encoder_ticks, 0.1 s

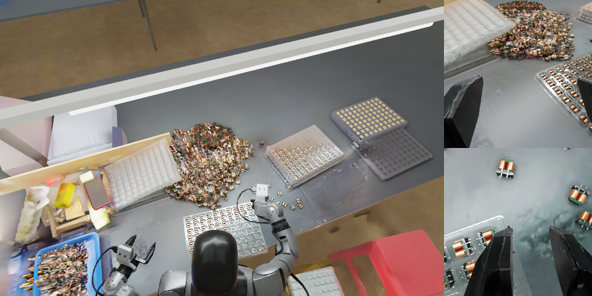R joints -43 -35 16 11 90 59 -57, 358 -178 55, 52 -7 -85, -12 -99 1, 29. L joints 17 18 76 -38 -23 48 -80, 159 285 182, 90 -35 -25, -34 -94 9, 80. Camera -87 -10 1133, 57 0 -82, -1 -100 -1
1555,1650,2225,2168,3067,2716,1401,29,2242,2254,2913,1613,1791,2590,1138,80

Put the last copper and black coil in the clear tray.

1512,1656,2199,2284,3051,2668,1391,29,2242,2254,2913,1613,1791,2590,1138,80
